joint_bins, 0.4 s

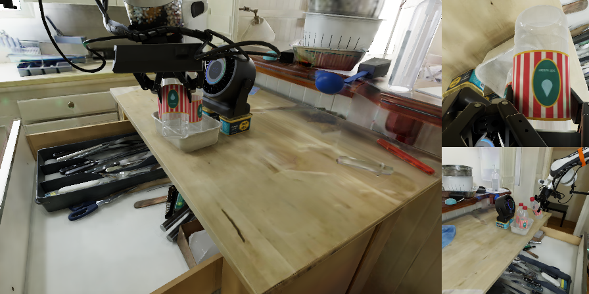R joints -4 -6 -24 -131 30 133 -92, 516 -195 144, 37 28 -89, -69 72 -6, 58. Camera 192 -631 312, 65 59 -47, 69 -72 4

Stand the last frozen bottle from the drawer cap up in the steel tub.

127 139 118 129 197 111 82 54
